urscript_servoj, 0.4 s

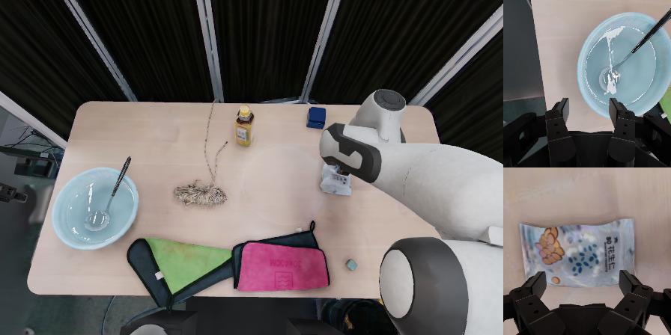R joints -7 25 2 -117 -1 143 50, 592 -302 91, -1 0 -100, -99 16 1, 85. L joints 31 6 17 -120 -12 115 10, 367 605 230, -1 -25 -97, -1 -97 25, 48. Camera 215 -20 912, 37 2 -93, 6 -100 1
servoj([-0.1283, 0.4428, 0.0397, -2.0493, -0.0214, 2.4897, 0.8727]) # right
rq_move(1) # right
servoj([0.5430, 0.1125, 0.2984, -2.1030, -0.2178, 2.0006, 0.1810]) # left
rq_move(110) # left

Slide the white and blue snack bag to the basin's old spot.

servoj([-0.2361, 0.4981, 0.0361, -2.0337, -0.0215, 2.5309, 0.7509]) # right
rq_move(108) # left
